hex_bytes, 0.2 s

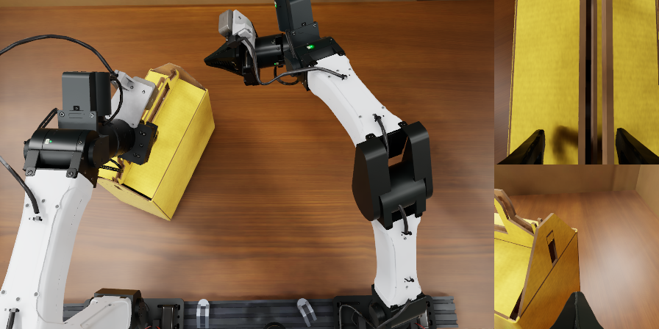R -71 704 439, -96 29 1, 3 5 100, 0. L -192 698 291, 17 86 48, 93 2 -37, 49. Camera 917, 0 95 31, 100 0 0

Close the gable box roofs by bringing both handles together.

84782E7817BB8237DAFFF80B7FF7FC8008008017FA
